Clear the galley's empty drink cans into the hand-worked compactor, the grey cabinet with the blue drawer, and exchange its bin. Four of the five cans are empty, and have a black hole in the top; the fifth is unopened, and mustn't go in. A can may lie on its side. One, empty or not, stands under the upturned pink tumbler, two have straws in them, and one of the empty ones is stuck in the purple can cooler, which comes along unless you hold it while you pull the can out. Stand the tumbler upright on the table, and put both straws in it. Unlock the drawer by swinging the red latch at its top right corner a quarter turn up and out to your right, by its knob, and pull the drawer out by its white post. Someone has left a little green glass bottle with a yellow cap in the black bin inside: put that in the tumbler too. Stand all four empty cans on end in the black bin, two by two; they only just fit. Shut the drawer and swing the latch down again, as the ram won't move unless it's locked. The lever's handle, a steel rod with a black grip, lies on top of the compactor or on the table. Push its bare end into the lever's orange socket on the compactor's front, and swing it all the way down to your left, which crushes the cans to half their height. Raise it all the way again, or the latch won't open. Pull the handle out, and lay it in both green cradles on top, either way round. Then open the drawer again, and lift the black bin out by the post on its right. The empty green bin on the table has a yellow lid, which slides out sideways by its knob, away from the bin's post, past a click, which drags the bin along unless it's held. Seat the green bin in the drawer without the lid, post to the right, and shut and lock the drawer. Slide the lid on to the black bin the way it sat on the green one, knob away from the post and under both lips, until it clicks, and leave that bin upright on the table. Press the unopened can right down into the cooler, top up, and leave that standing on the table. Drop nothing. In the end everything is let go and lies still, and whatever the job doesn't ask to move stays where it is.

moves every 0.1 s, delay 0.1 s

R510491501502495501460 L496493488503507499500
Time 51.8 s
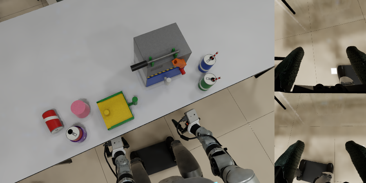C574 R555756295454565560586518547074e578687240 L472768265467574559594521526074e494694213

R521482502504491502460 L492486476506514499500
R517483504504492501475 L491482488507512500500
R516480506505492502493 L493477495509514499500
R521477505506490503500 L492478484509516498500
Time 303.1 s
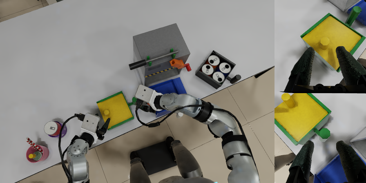C574 R505697300440577523535499594040e569660272 L470696283529564571593499463037e461672207

hold
R494505501 L503506506
R490510503 L505510511
R490513505 L504513513
R495509504 L501510507
R496507503 L501509506
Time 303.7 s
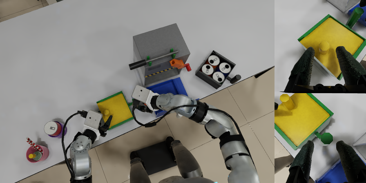C574 R502699301440577523535499594040e567661272 L471699286530563571593498463037e462674210

R495506503 L502507506
R495507503 L503507507
R496507503 L502507506
R496507502 L502506506
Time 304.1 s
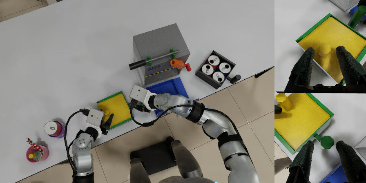C574 R500702301440577523535499594040e565661272 L472701288530563571593498463037e463675212

R496506502 L502506507
R496505502 L502505506
R498503502 L501504504
R499502501 L500502502
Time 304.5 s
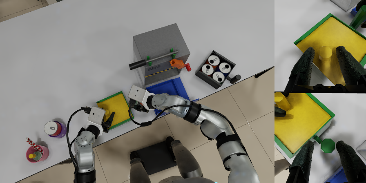C574 R498703302440577523535499594040e563661271 L473703290530564571593498463037e464675213

hold
hold
hold
R500500500500499500460 L501500501500500500463
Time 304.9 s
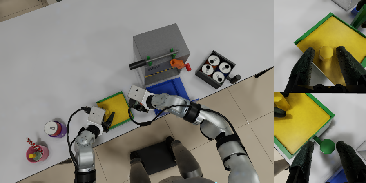C574 R498704302440577523535499594040e563661271 L473704290529564571593499463037e464675213

R500500500500499500460 L501500500500500500463
R500500500500499500476 L500500500500500500479
R500500499500500500479 L501500500500500500481
R500500500500500500479 L501500500500500500481
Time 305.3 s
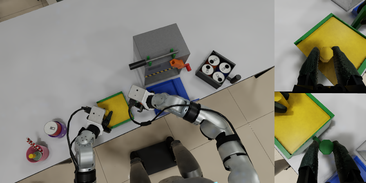C574 R498704302440577523535499594022e563661271 L473704291529564571593499463020e464675213

R500500500500500500479 L501500500500500500481
L495500497
L489500495
L476499489
L465500485
L459500483
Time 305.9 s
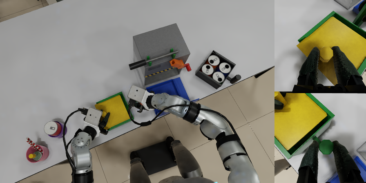C574 R498704302440577522534500594022e563661271 L468704288530564571593499462020e463674212

L459500483
L471500488
L473499489
L473499488
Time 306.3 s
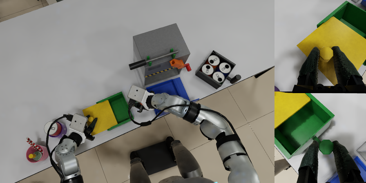C574 R498704302440577522534500594022e563661271 L457704283530563571593498462020e460671209

L471499487
L480499492
L483498493
L484497493
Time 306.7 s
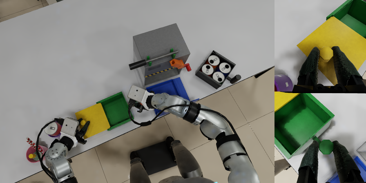C574 R498704302440577522534500594022e563661271 L450704280530563571593498463020e460669208

L484497493
L486497494
L488497495
L488497495
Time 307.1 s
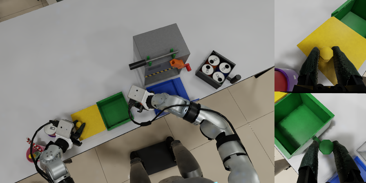C574 R498704302440577522534500594022e563661271 L446704279529564571593499463020e459668209

L488497495
L488498494
L491498495
L494498496
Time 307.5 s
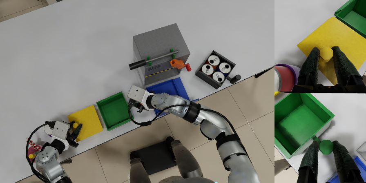C574 R498704302440577522534500594022e563661271 L443703278529563572593499463020e459667210

L496498497
L496498498
L497498498
L497499498
L498499499
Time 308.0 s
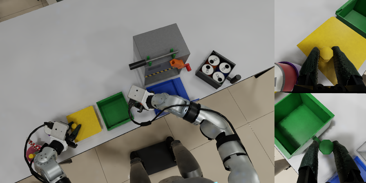C574 R498704302440577522534500594022e563661271 L442703277529564571593499463020e459667210

hold
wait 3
R504489501
R508479503
R519477504500502501490
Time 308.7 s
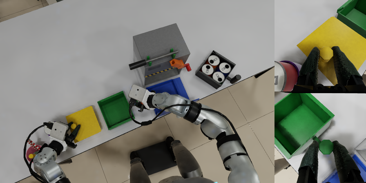C574 R500703303442578523536499593022e564661272 L442703277529564571593499463020e459667210

R524479504500502503490
R521485502500502504490
R523488502500502503490
R526488503499502503490
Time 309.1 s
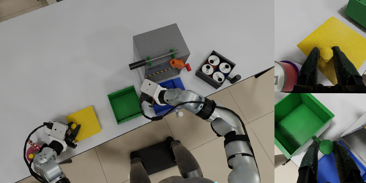C574 R511698306444578527540498592022e573659273 L442703277529564571593499463020e459667210

R529488506500503503490
R528491506500502503490
R529493506500500503490
R523494507500499503490
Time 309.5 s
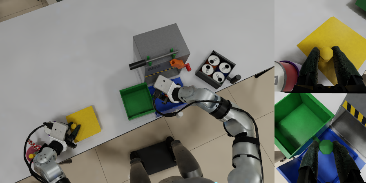C574 R524696309446579529545498589022e582658272 L442703277529564571593499463020e459667210

R523495508501498504490
R526497510501498503490
R525498510
R522498509501498503490
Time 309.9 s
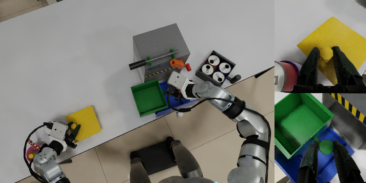C574 R535696312445578529545498589022e591655269 L442703277529564571593499463020e459667210

R522499509500499503490
R524499510
R515498507
R512499505
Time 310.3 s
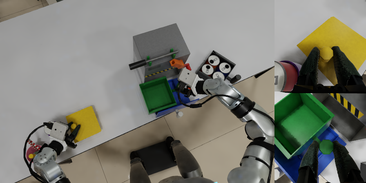C574 R544696315444578528545499589022e595653268 L442703277529564571593499463020e459667210

R511500504
R512500505
R510499505
R508499504
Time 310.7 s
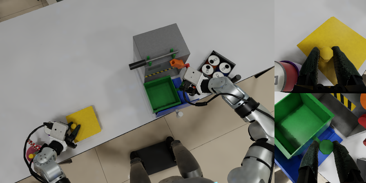C574 R548696316443577528544500590022e597652267 L442703277529564571593499463020e459667210

R508500503
R508500503
R509499503
R506499503
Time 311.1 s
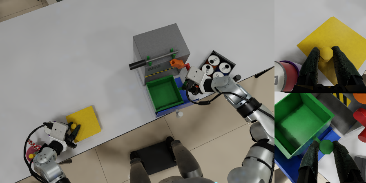C574 R550697317443577528544500590022e598652266 L442703277529564571593499463020e459667210

R503499502
hold
hold
hold
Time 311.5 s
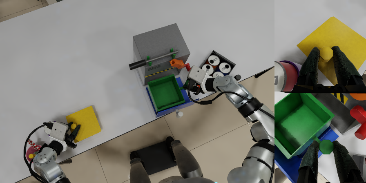C574 R552697318443577528544500590022e598652266 L442703277529564571593499463020e459667210

R500503501
R501507501500499501490
R501508501
R500509500
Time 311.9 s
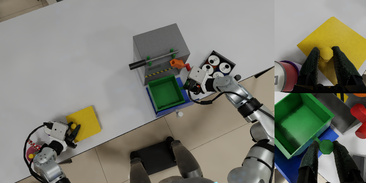C574 R552698318443577528544500590022e598652266 L442703277529564571593499463020e459667210

R499508500
R499509500
R499508500
R499505500
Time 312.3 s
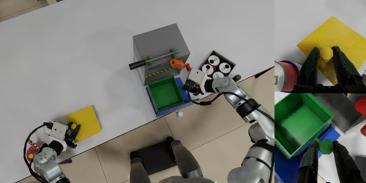C574 R552701318442577528543500590022e598654266 L442703277529564571593499463020e459667210

R499502500
hold
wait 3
R500501499500499501514
R500501499500499501513
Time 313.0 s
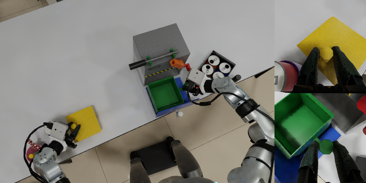C574 R552702318442576528543500590022e597654266 L442703277529564571593499463020e459667210

R500501500499500500510
hold
hold
hold
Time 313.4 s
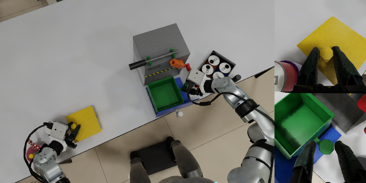C574 R552702318442577527543501590033e598654265 L442703277529564571593499463020e459667210

R511481495
R521464490
R514463480504501507500
R501474472507502514500
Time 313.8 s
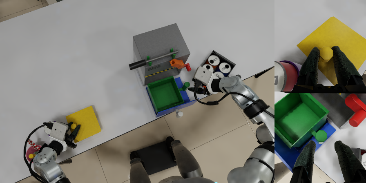C574 R558696316444577529544499590033e602650262 L442703277529564571593499463020e459667210

R491480468510503519500
R485476471513504521500
R483480467512505521500
R484485464511506519500
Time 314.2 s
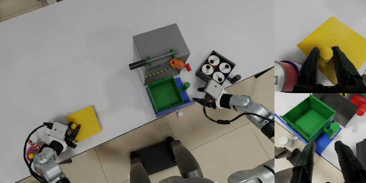C574 R559693304434564539550499587033e612647249 L442703277529564571593499463020e459667210

R486484473510505516500
R484494475510504516500
R490510478511508514500
R494515480508507510500
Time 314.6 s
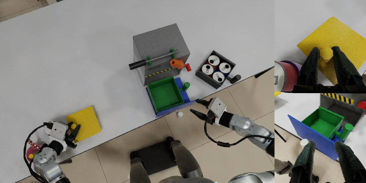C574 R555691293427545551558501582034e616649239 L442703277529564571593499463020e459667210

R494522492506505506500
R494528504505505505500
R495526511502504502500
R496517512
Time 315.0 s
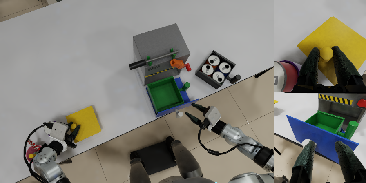C574 R552697293427532561564500577034e614661234 L442703277529564571593499463020e459667210

R493508521
R490507528497500499500
R492507525496501500500
R493507526496501500500
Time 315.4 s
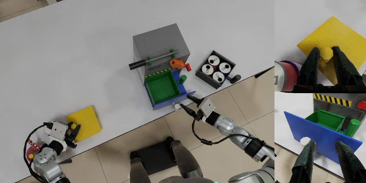C574 R549699303428532561564497577034e609667240 L442703277529564571593499463020e459667210

R492507529497501500500
R492507527497501500500
R492507528497501500500
R491506531
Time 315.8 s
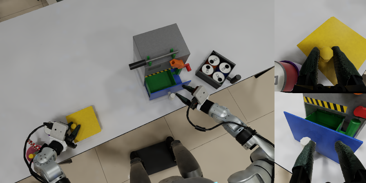C574 R545699314428532561564498577034e603670249 L442703277529564571593499463020e459667210

R492506528
R495506522
R495506520
R495505517
